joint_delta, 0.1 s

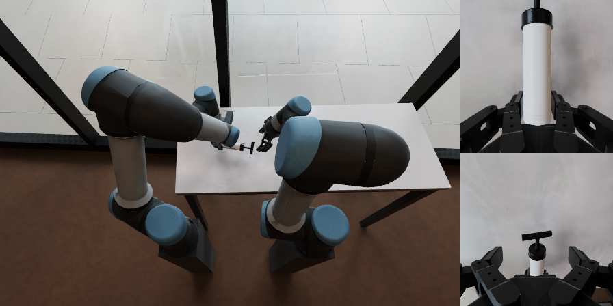R joints -188 -86 140 -145 -66 92, 392 -68 115, 7 40 -91, -99 17 0, 85. L joints -208 -68 127 -144 -104 72, 421 104 43, -20 -17 -97, -97 18 16, 34. Camera -188 36 1086, 47 2 -88, 1 -100 -2

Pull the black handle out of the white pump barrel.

L514506431643475519467
